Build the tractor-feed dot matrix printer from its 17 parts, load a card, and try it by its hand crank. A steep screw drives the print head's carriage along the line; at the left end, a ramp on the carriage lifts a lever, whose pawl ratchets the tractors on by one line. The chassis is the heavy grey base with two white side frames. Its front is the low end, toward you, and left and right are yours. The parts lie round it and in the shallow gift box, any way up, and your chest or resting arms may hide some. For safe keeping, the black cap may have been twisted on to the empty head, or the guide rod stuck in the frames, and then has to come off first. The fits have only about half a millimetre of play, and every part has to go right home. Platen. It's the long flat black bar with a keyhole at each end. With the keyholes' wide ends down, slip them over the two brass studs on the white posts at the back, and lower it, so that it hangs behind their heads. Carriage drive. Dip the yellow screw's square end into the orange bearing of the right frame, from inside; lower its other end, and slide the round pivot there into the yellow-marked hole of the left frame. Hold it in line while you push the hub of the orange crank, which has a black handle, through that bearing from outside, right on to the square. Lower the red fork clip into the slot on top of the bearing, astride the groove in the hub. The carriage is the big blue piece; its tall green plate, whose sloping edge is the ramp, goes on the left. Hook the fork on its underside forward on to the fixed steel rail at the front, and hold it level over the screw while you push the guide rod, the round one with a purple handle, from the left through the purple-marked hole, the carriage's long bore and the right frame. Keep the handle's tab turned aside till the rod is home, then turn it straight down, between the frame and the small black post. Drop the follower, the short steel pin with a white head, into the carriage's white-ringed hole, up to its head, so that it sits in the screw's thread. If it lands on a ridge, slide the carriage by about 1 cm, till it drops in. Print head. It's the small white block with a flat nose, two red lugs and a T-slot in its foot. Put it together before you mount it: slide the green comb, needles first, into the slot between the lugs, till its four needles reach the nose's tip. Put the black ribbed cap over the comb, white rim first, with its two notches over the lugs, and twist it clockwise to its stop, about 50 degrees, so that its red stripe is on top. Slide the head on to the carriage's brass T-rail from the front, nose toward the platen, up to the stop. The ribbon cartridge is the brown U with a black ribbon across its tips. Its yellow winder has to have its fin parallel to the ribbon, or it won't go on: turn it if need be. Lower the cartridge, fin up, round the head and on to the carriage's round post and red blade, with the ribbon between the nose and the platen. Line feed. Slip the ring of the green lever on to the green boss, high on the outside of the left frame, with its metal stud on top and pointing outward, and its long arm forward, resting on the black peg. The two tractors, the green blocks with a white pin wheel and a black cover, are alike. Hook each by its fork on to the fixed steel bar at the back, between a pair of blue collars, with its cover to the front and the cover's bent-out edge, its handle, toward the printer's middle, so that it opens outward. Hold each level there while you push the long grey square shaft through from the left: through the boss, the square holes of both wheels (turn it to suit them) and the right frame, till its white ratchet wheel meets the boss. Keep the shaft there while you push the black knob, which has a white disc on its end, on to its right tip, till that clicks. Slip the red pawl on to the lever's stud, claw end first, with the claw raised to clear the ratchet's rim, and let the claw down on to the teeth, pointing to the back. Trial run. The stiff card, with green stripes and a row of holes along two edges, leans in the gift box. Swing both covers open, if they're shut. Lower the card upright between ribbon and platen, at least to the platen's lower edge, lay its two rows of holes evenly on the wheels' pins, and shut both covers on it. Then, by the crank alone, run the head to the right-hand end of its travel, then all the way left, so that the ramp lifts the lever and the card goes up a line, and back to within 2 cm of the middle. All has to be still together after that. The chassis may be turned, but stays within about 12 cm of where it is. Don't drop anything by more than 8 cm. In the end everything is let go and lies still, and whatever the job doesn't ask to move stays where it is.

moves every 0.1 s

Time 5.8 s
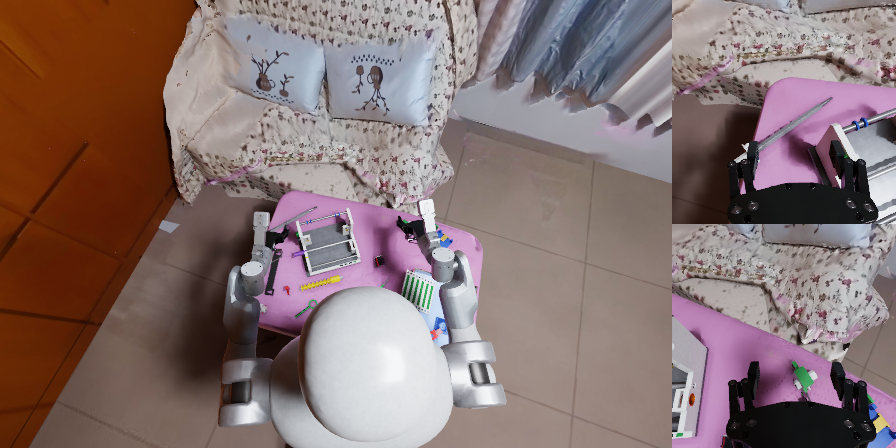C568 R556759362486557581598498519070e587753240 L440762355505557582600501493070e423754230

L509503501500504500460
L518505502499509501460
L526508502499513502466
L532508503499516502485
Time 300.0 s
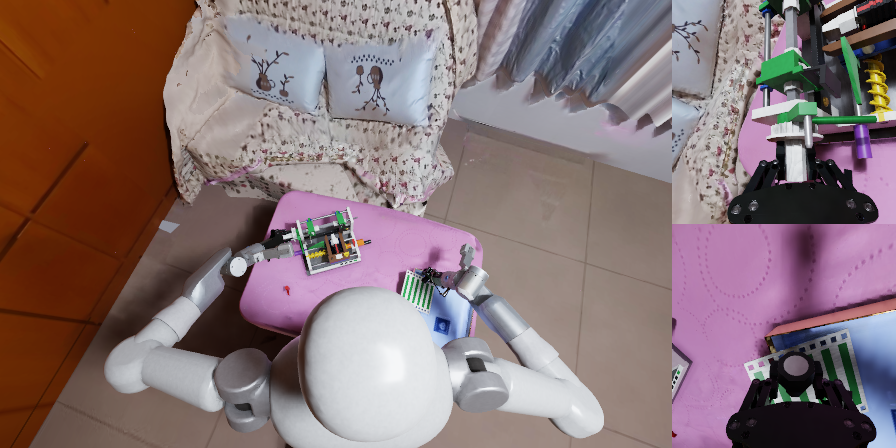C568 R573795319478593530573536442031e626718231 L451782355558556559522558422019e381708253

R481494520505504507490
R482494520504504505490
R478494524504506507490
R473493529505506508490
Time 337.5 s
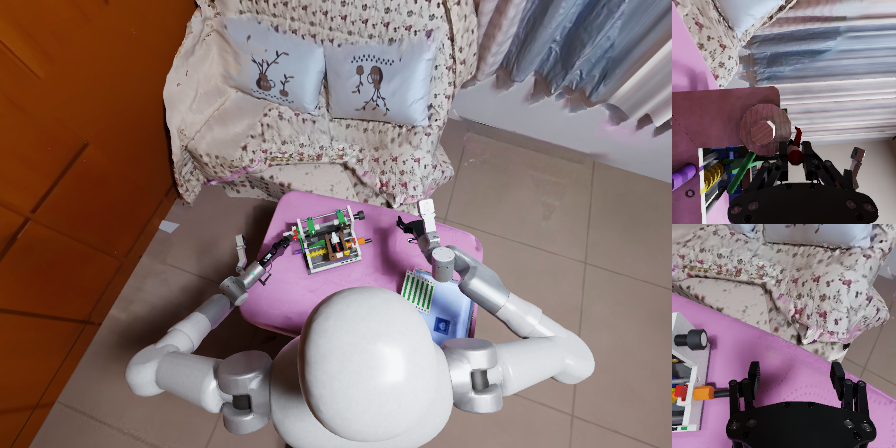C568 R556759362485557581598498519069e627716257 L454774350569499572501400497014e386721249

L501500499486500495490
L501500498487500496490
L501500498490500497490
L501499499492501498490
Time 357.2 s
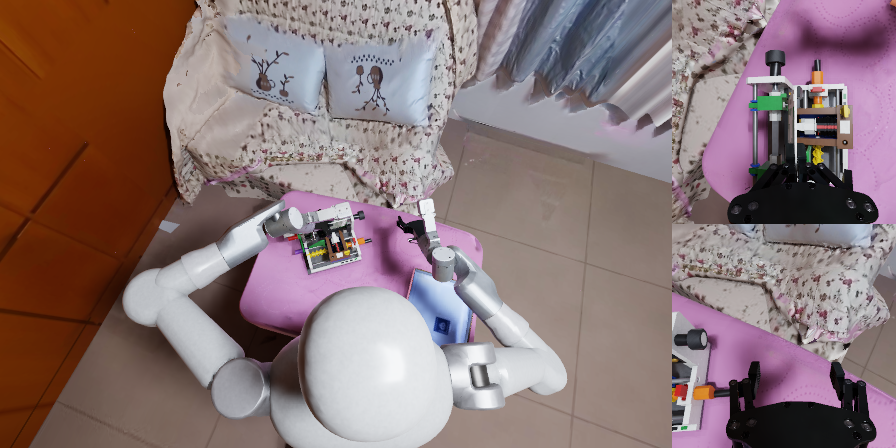C568 R556759362485557581598498520069e619730250 L488752353543584532527522406002e396688286

L500508501e502497502
L500508501e502497502
L499506502
L499506502
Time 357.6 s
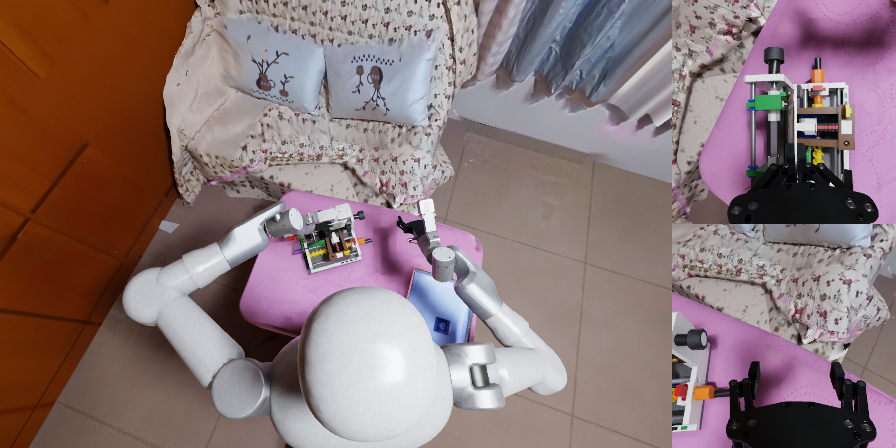C568 R556759362485557581598498520069e619730250 L488755353543584532527522406002e397687286

L500506501
L500505500
L500502500
hold
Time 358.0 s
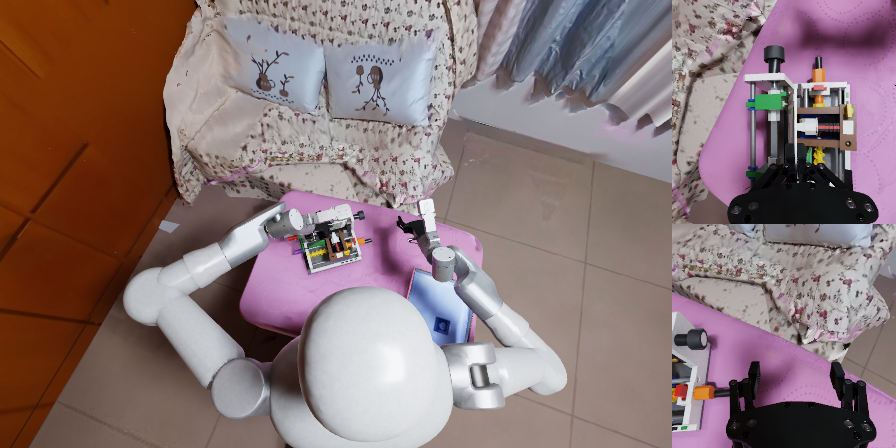C568 R556759362485557581598498520069e619730250 L488757353543584532527522406002e397688287

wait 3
L500503500
L500505500499500500499
L500506500
L501506501
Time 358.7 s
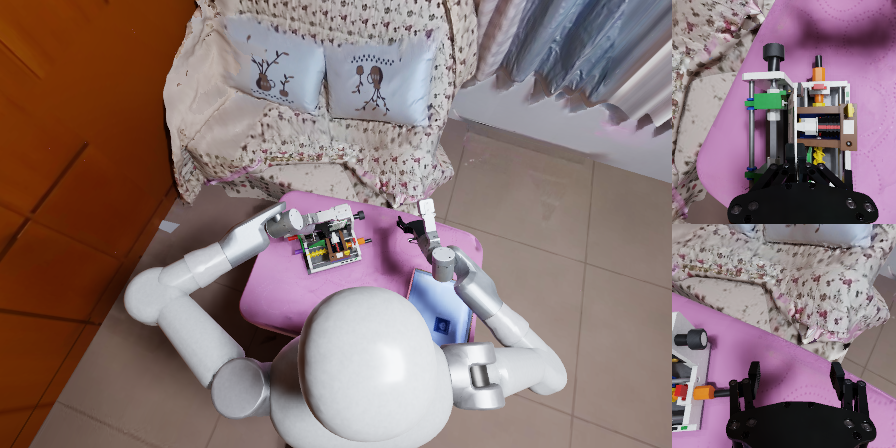C568 R556759362485557581598498520069e619730250 L488758354543585532527521406002e397688287

L501506501499500500499
L500506501
L500506500499500500499
L500506500498500499499
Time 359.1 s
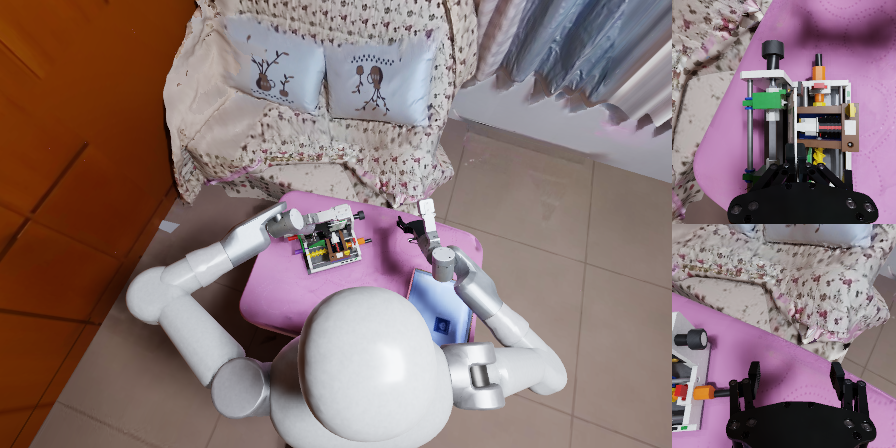C568 R556759362485557581598498520069e619730250 L488760354543585531527520406002e398689287

L500505501
L499504503
L500503503
L500503503499500500499
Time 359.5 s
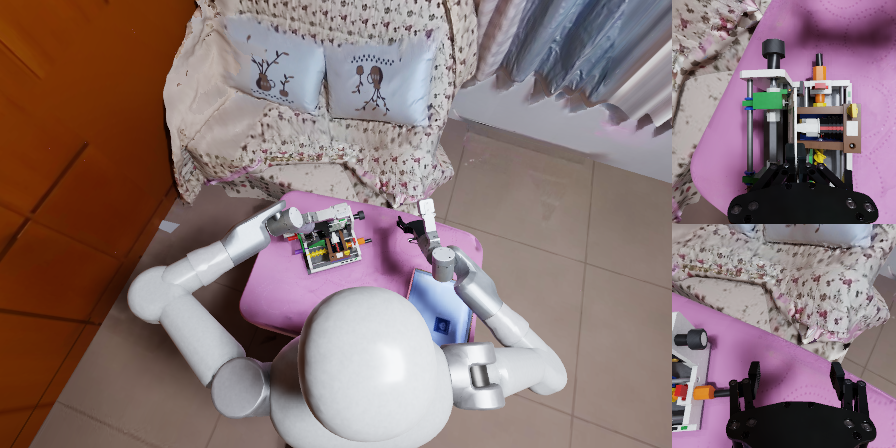C568 R556759362485557581598498520069e619730250 L488762355544585530527519406002e398689288

L500504502
L499504502499500500499
L499505502498500500499
L499505502
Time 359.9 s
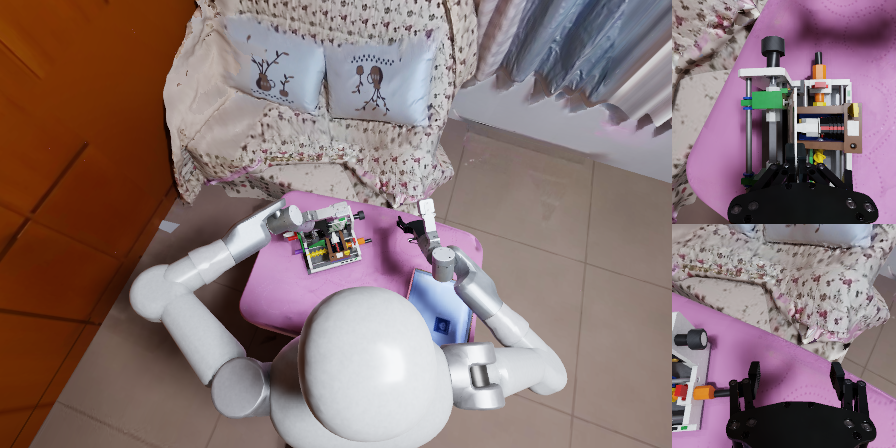C568 R556759362485557581598498520069e619730250 L487763356544585528527517405002e399690289

L500505502499500499499
L500505501
L499505501498500500499
L499505502
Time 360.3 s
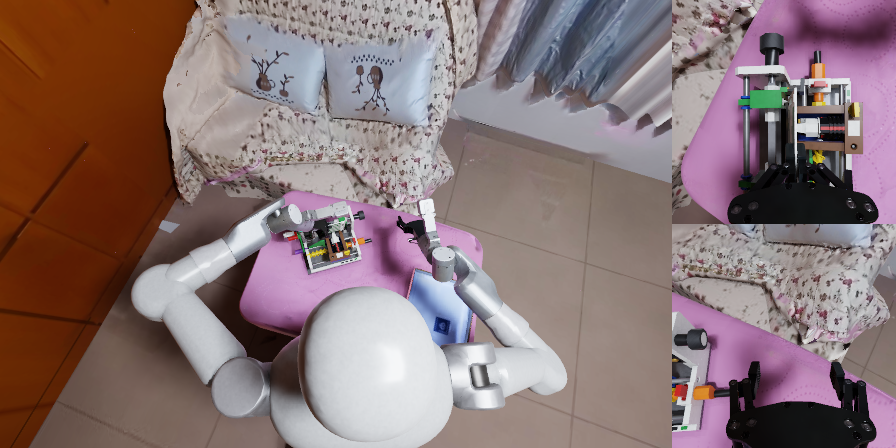C568 R556759362485557581598498520069e619730250 L487765356544586526527515405002e399690289

L500504502
L500504501499500499499
L500505501
L500506501
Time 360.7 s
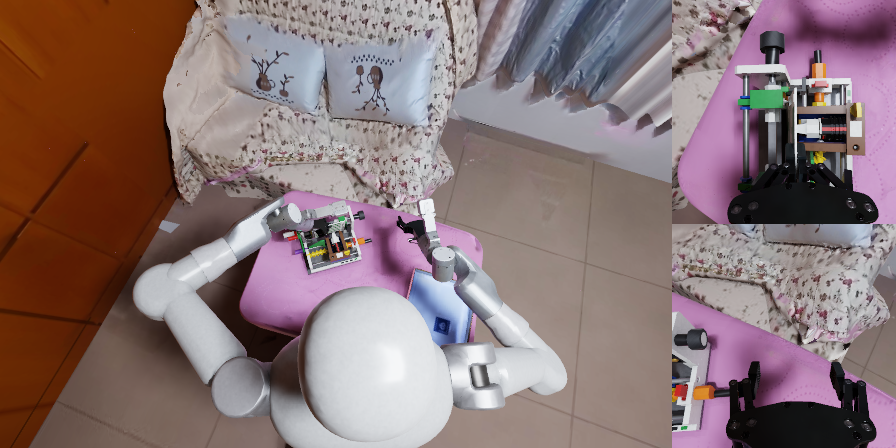C568 R556759362485557581598498520069e619730250 L487767357545586525527513405002e400691289

L500505501
L500505501
L500505501
L500506501
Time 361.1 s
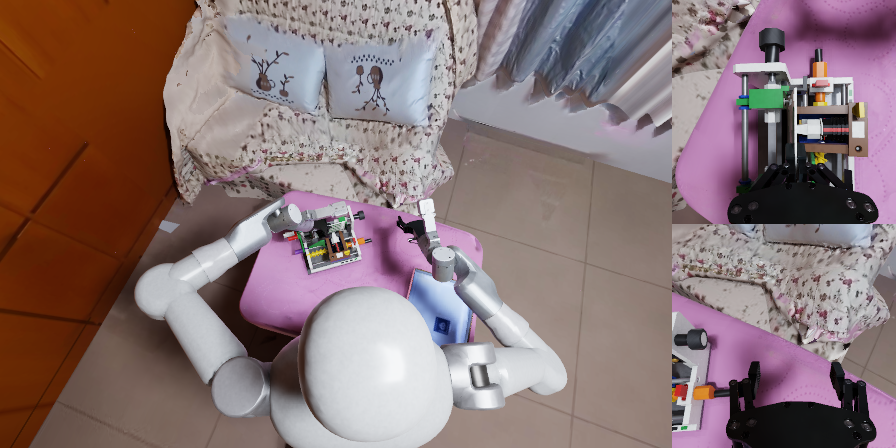C568 R556759362485557581598498520069e619730250 L487769357545586525527513405002e400692290

L500506501
L500505501
L500503500
hold
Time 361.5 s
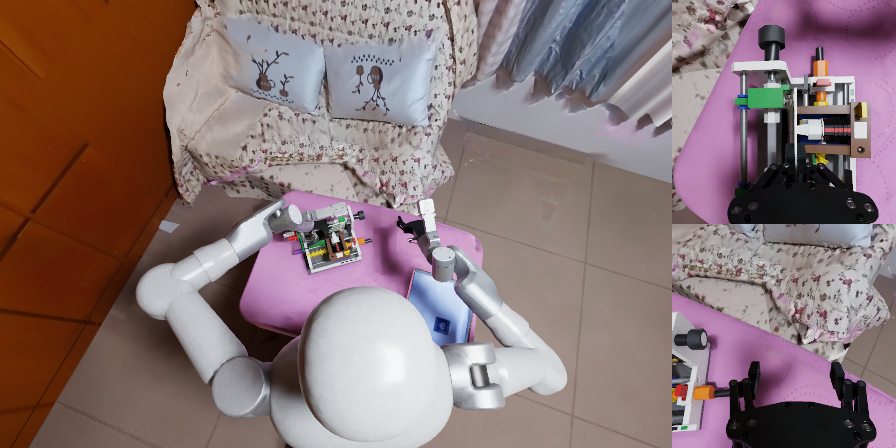C568 R556759362485557581598498520069e619730250 L487771357545586525527513405002e401692290

hold
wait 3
L500500502498500500499
L499500503496500499499
L499499504496500499499
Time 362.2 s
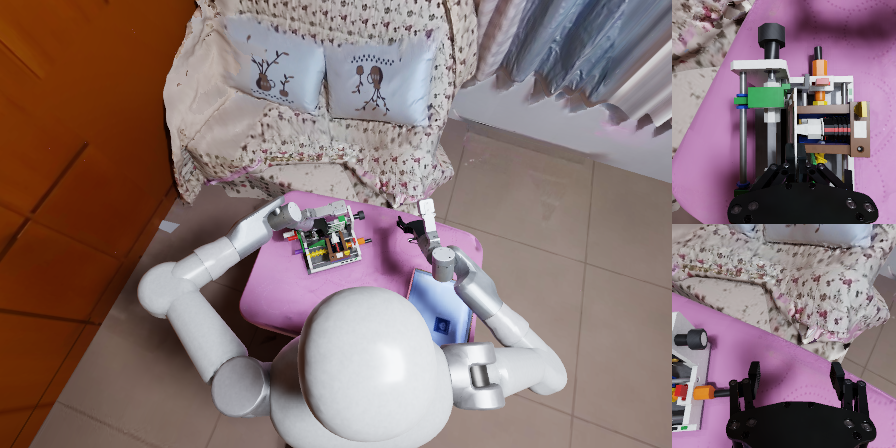C568 R556759362485557581598498520069e619730250 L487771358546586522527510404002e402692291

L499498505496500499499
L500498505496500499499
L499498505496500499499
L499498505496500498499
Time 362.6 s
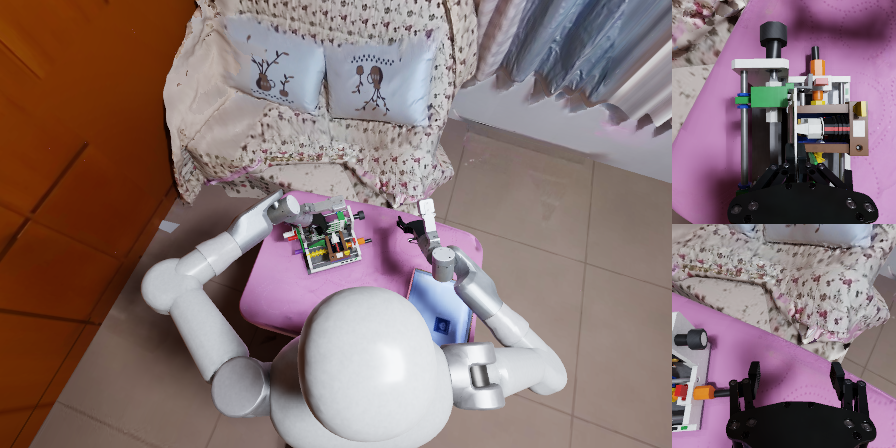C568 R556759362485557581598498520069e619730250 L486771359547587516527503404002e404692292

L499498506496500498499
L499499504
L500498502
hold
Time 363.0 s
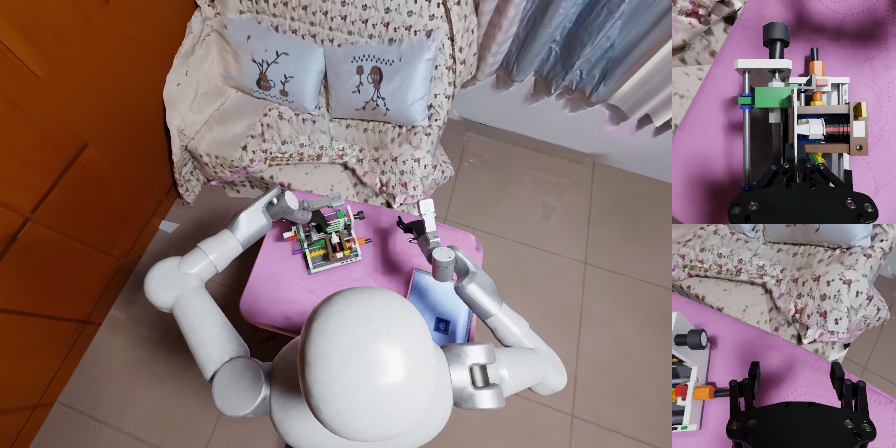C568 R556759362485557581598498520069e619730251 L486771360548587514527500404002e405692293

hold
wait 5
R486505499501500501460
R472510497502499501460
R469511496501498502460
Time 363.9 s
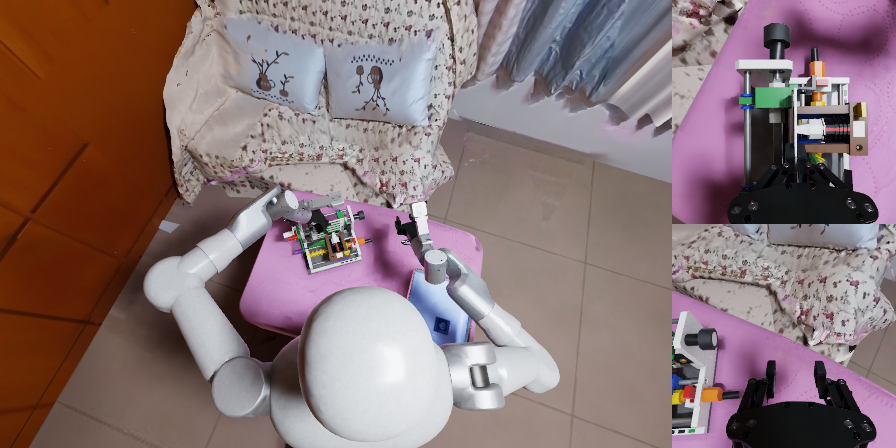C568 R550761361484556582598498520032e616734252 L486771360548587514527500404002e405691293

R470510497501498502463
R468510497501498501474
R463512495501498501490
R475508497
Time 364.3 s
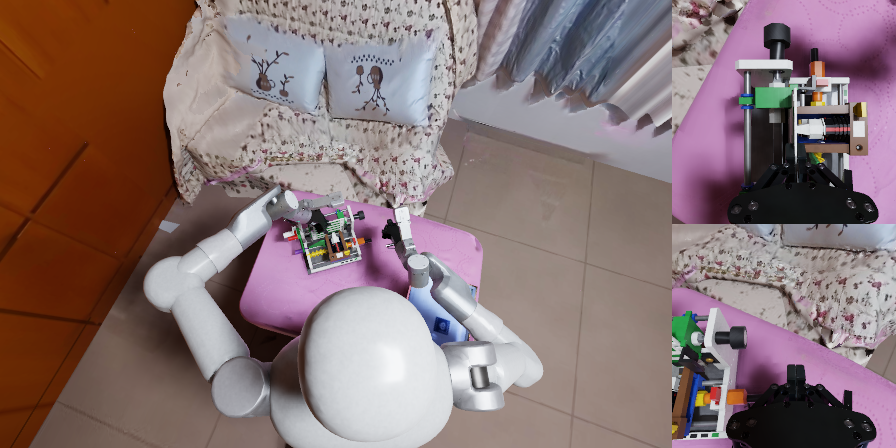C568 R538766360481554582597499523000e609740254 L486771360548587514527500404002e405691293

R475508497501498502500
R471509497
R463512494501498501500
R474507496
